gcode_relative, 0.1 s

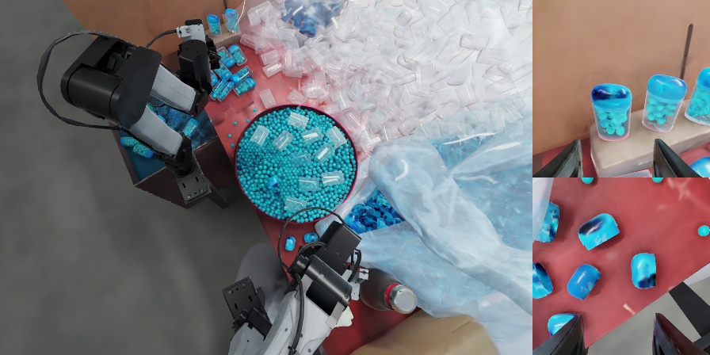R 181 -175 94, 10 -12 -99, -60 -80 3, 43. L 197 520 104, 30 93 -23, 95 -31 0, 45. Camera 118 -70 723, 11 22 -97, 89 -45 0

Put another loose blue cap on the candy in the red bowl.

T1 G91 G1 X0.7 Y-5.7 Z-5.1 A0.0 B0.4 C-0.4 S42.4
T2 G91 G1 X0.0 Y0.0 Z0.0 A0.0 B0.0 C0.0 S44.9
